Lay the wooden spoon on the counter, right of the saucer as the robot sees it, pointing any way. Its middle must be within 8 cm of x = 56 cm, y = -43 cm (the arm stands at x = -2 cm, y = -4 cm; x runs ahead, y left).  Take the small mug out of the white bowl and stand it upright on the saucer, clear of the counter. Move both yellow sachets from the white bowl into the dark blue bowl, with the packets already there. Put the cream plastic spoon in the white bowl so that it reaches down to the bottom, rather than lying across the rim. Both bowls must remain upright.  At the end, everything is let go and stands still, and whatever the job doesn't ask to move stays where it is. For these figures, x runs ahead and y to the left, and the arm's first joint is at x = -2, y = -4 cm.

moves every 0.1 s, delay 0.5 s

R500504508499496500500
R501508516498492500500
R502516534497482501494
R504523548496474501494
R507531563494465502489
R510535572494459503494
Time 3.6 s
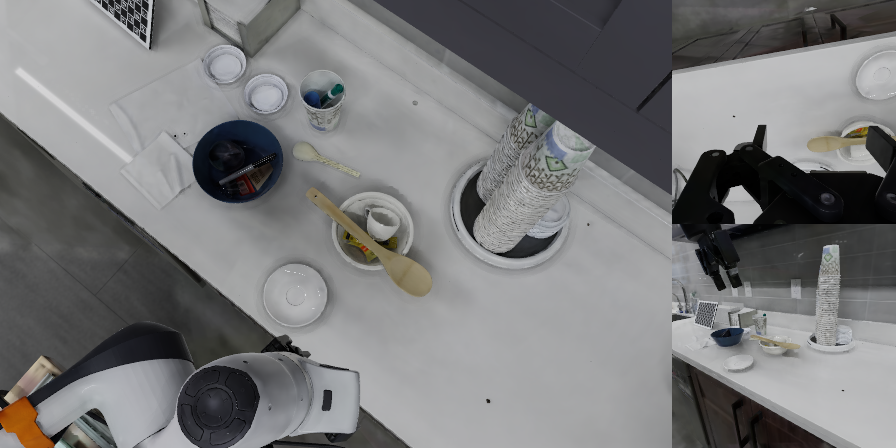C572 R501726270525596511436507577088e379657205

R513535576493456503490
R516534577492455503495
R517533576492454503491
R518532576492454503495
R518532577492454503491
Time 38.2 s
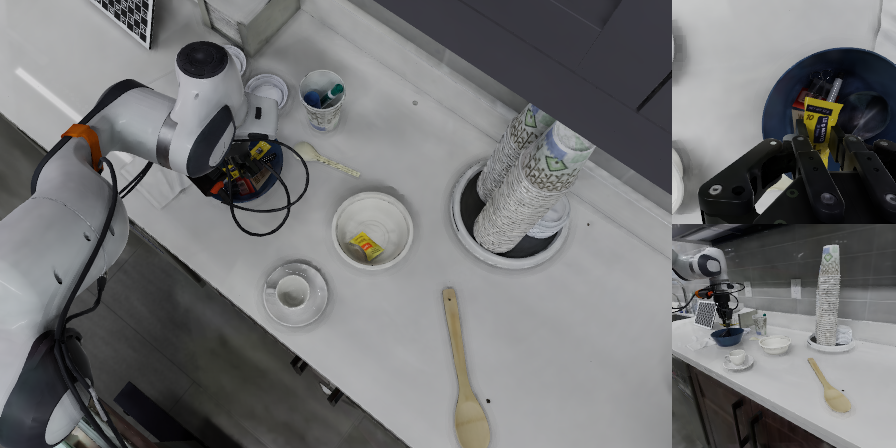C572 R458776370499600497429501570024e415665270

R502512505503498500490
R502505505504498500514
R502503505504498500511
R501503504504498500511
R501503503503498500500
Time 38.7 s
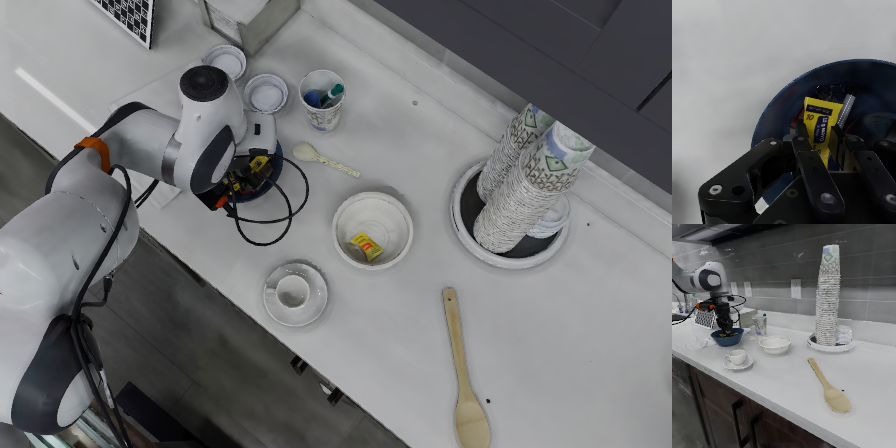C572 R457789369500600497427502568024e415667273

R500503502
R500503500
hold
hold
hold
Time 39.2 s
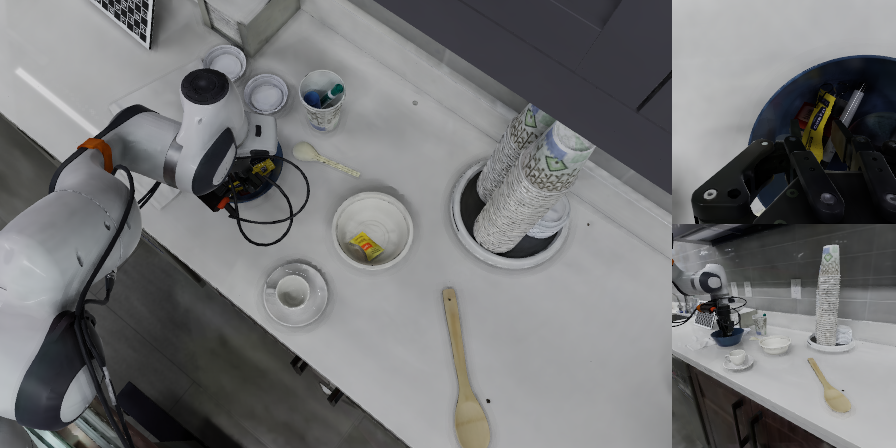C572 R458790370500600499426501568034e416668274

hold
R499499501
hold
hold
hold
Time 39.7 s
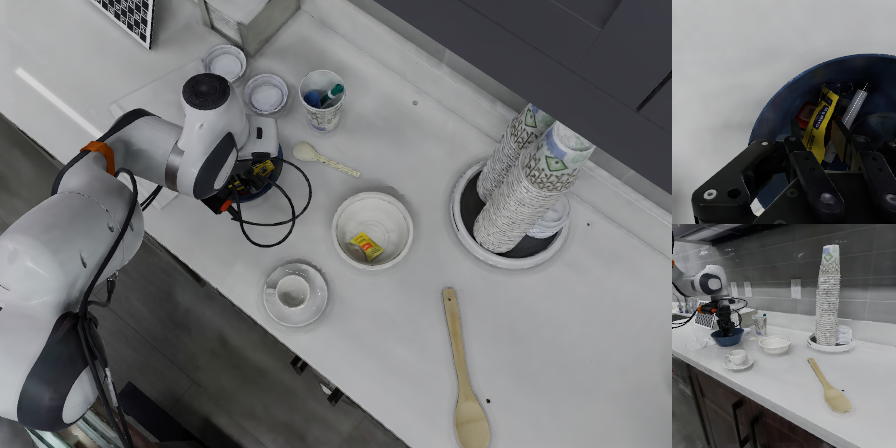C572 R458791370500600500426500567034e416667273

hold
R499491500
R500483500
R502465499500502500500
R505450496500504501500
R514449490498511501500
R523453484498517501500
R538470476497528501500
R548485471496536501500
R554496468496542501500
R556501468496545501500
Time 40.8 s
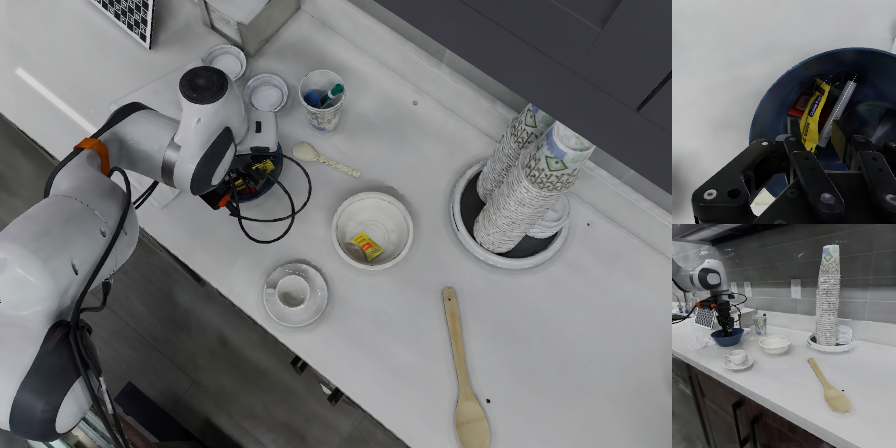C572 R459781371500600502427498569034e416665270

R555503470496546501500
R554504472496547501500
R555505475496547501505
R555505476496547502505
R557505476496547502505
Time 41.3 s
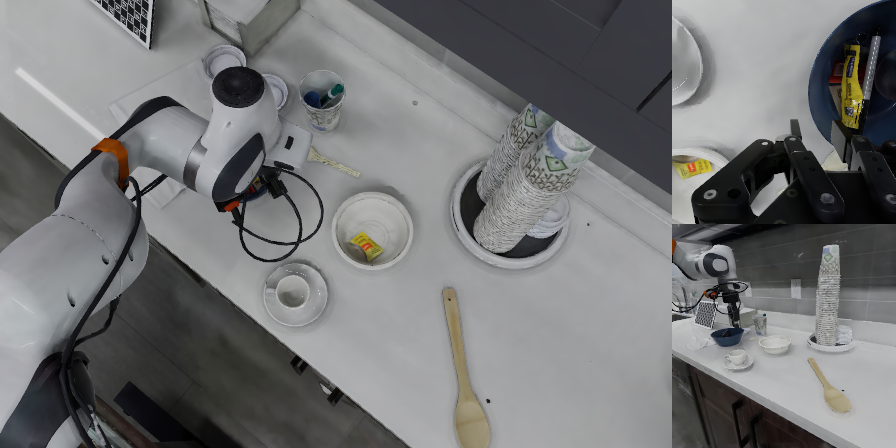C572 R477773360500600502462499593034e418663265

R559505476496547502500
R557505477495544501500
R555505479495542501500
R544505485496533501500
R534504490496526501500
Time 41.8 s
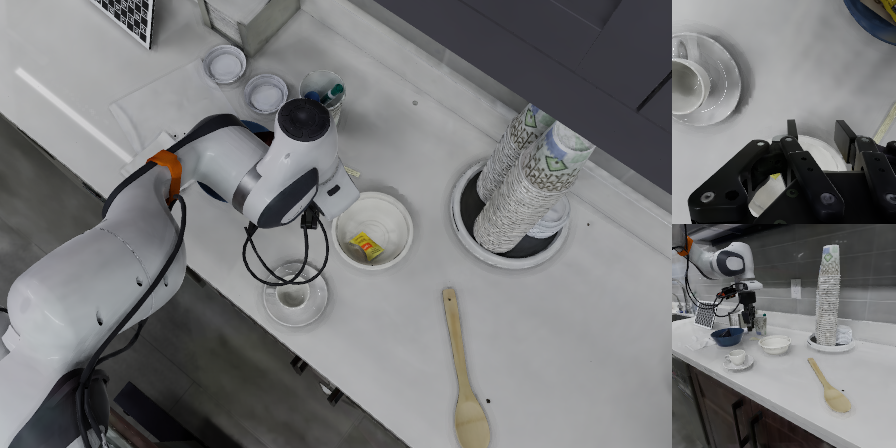C572 R498774348499600501520499598040e423664265

R520503496496517501500
R510502501497510501500
R504501504497506502500
R502500503497504502500
R502500502497503501500
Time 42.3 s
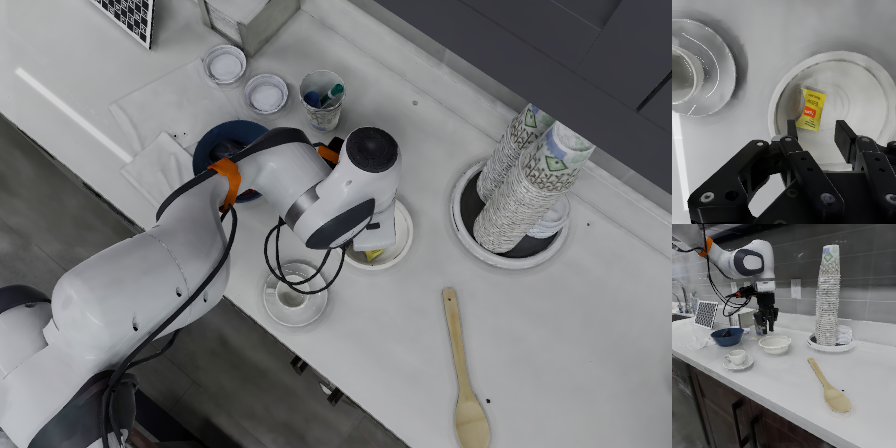C572 R516775338499600500561501579040e428668267

R502500501497502501500
R502500501497502501500
R502501501
hold
hold
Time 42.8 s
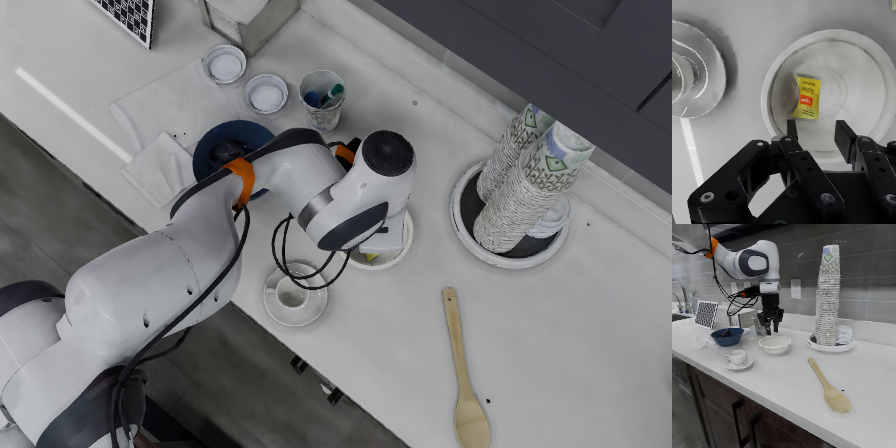C572 R519776338498600499568502573040e431670269

hold
hold
R498498499
R498499499
R499499499
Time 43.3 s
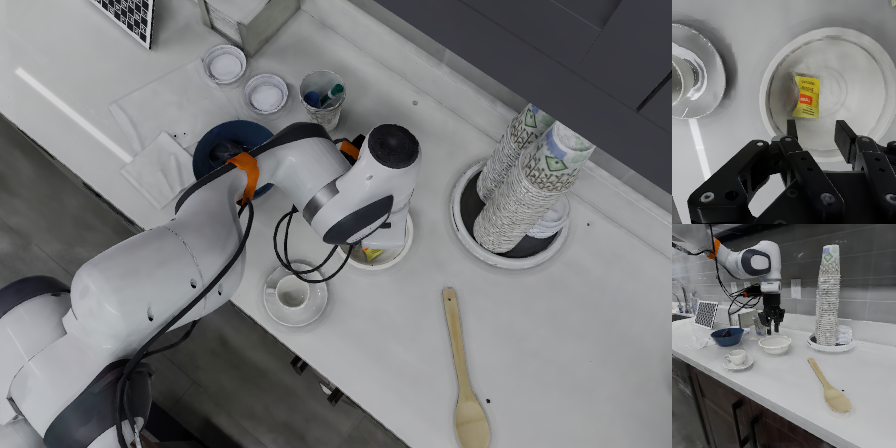C572 R520776338497600497570504571040e431671271

R499499498
R499499498
R498507499
R497516501
R496534503501502500500
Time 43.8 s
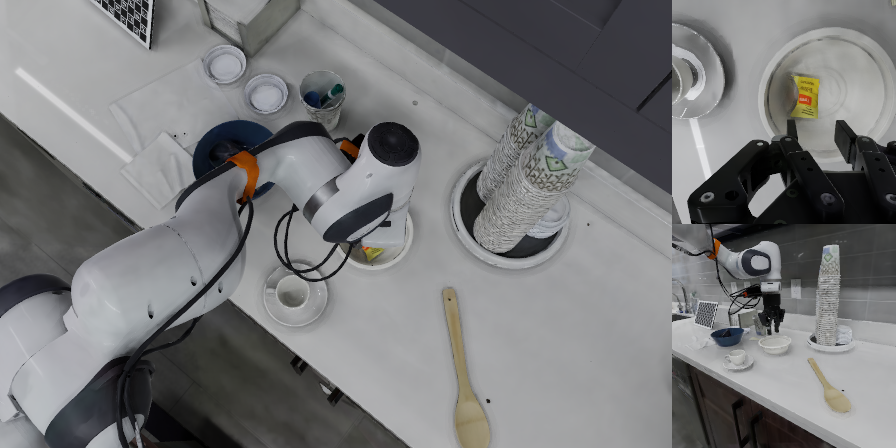C572 R520776338497600497570504571040e432672272

R495551505501503500500
R497558506502503499500
R498558506502502499500
R501546507
R504533508
R506523509503501499500
R508517510503501499500
R508511510503500499500
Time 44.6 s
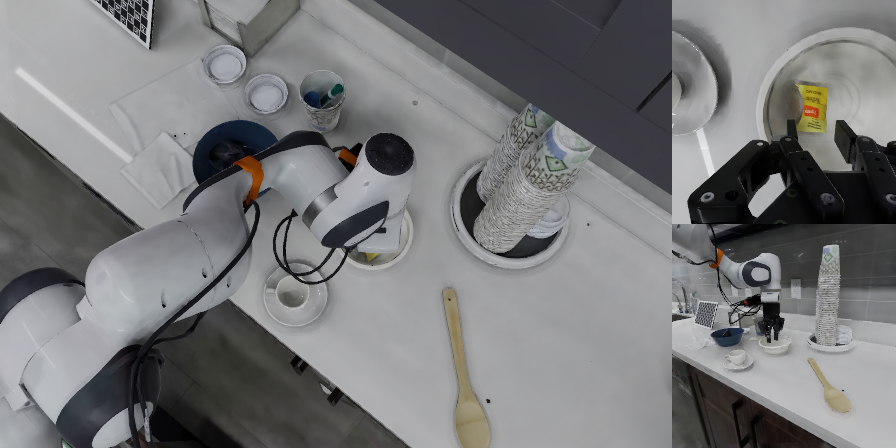C572 R518790338496600495571506570040e433675275

R508508509503500499500
R507506508503500499500
R506506507503500499500
R506506507503500499500
R505505505
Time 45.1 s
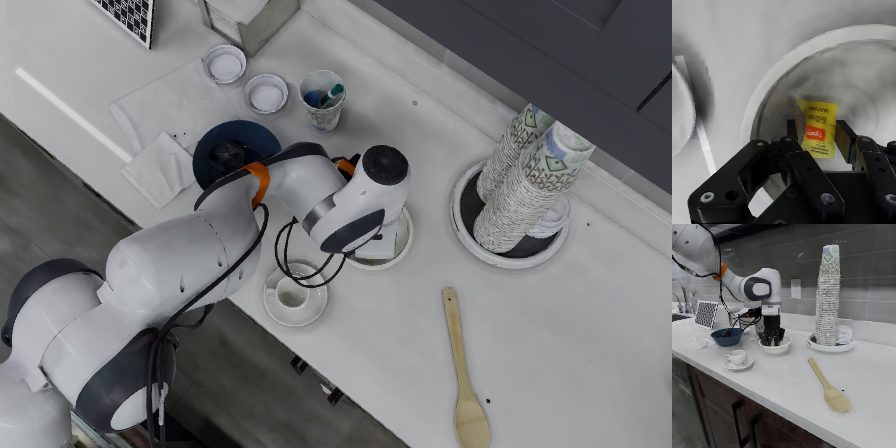C572 R518799339496600494572507569040e435680278

R503505503502500500460
R502505502501500500460
R500505500500500500463
R497506498499499501472
R497505498499499501472
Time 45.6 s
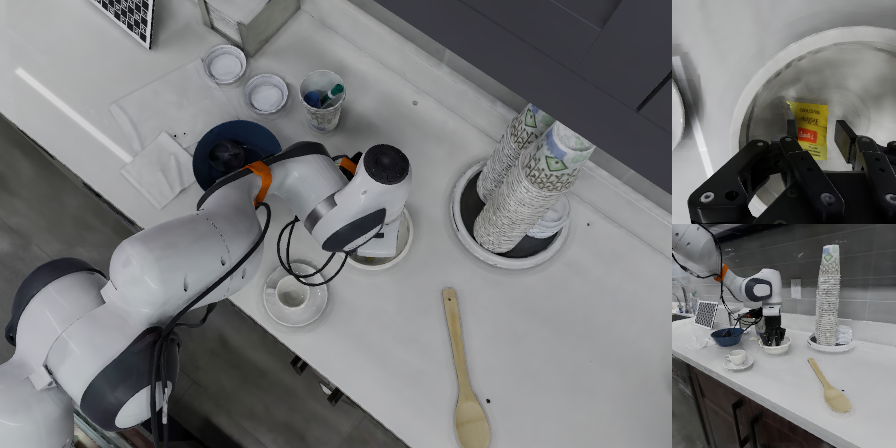C572 R519799341497600496572505569040e435680279

R497505498499499501472
R497498497
R497491497
R497475497
R497459497
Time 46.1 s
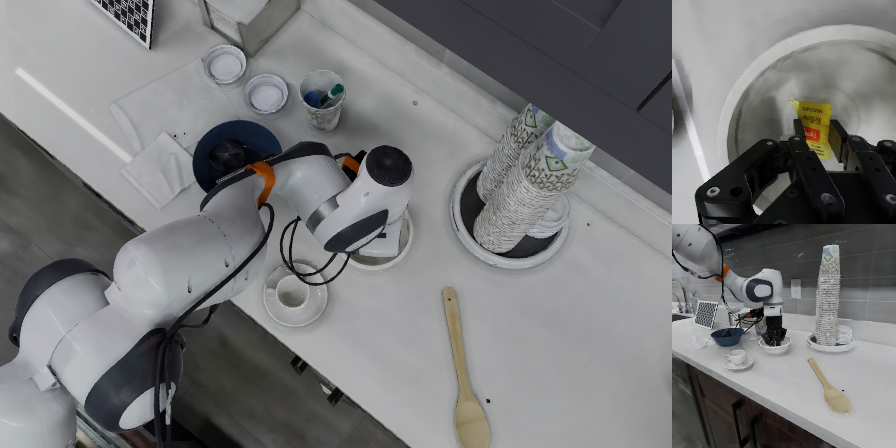C572 R521799342498600498572503569028e436680278

R497443497
R496431495
R496434492
R495443490
R495461488497500499490
R495476488496500499490
R495485488496500499490
R494488488496501499490
R494488489496501499490
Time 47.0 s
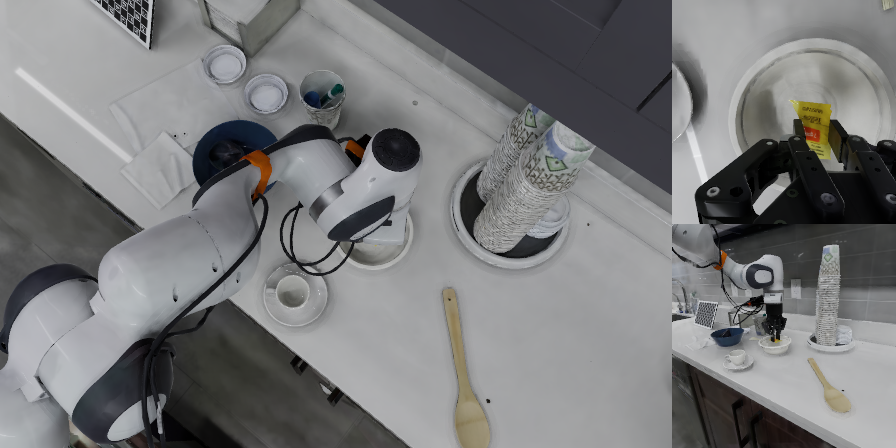C572 R521783344496600500572502570028e435677275

R494488489496501499490
R494488490497500500490
R495489493
R496492495
R497497496
